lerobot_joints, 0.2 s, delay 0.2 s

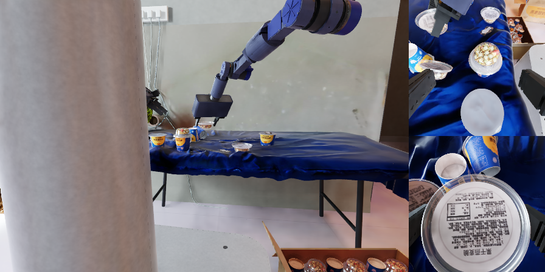R joints -36 97 67 -66 4 35 -10, 547 -32 92, 56 34 -75, 50 -87 -2, 77. L joints 28 91 -66 -73 -51 66 70, 421 122 153, 11 -76 -64, -99 -15 0, 72. Camera -411 -202 217, 97 18 -18, 18 -98 0
{"right_j1.pos": -35.8, "right_j2.pos": 96.6, "right_j3.pos": 67.1, "right_j4.pos": -65.6, "right_j5.pos": 4.5, "right_j6.pos": 35.5, "right_j7.pos": -9.5, "right_grip.pos": 94, "left_j1.pos": 27.7, "left_j2.pos": 91.3, "left_j3.pos": -66.4, "left_j4.pos": -72.9, "left_j5.pos": -51.4, "left_j6.pos": 65.7, "left_j7.pos": 69.7, "left_grip.pos": 88}

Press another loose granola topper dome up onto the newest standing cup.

{"right_j1.pos": -36.1, "right_j2.pos": 91.8, "right_j3.pos": 68.7, "right_j4.pos": -73.3, "right_j5.pos": 24.9, "right_j6.pos": 44.7, "right_j7.pos": -11.1, "right_grip.pos": 89, "left_j1.pos": 28.5, "left_j2.pos": 93.1, "left_j3.pos": -67.4, "left_j4.pos": -75.8, "left_j5.pos": -51.9, "left_j6.pos": 64.4, "left_j7.pos": 67.8, "left_grip.pos": 88}
